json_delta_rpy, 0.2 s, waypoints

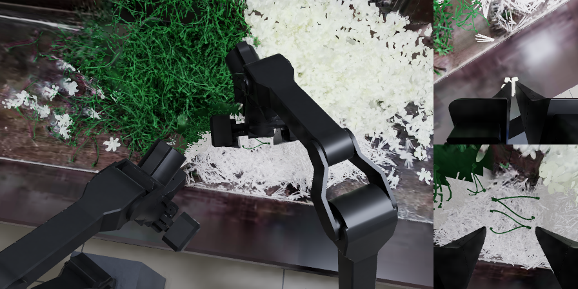R 339 -31 39, -2 -4 -100, 23 -97 3, 70. L 170 138 30, 16 -10 -98, -51 -86 0, 4. Camera 2 1 817, 38 6 -92, 15 -99 0

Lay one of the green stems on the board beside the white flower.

{"right": {"position": {"x": -0.3, "y": 0.3, "z": -5.1}, "rotation": {"roll": -0.3, "pitch": -0.3, "yaw": -0.4}, "grip": 0.82}, "left": {"position": {"x": 0.5, "y": 0.2, "z": -0.3}, "rotation": {"roll": -0.1, "pitch": 0.2, "yaw": 0.1}, "grip": 0.00}}
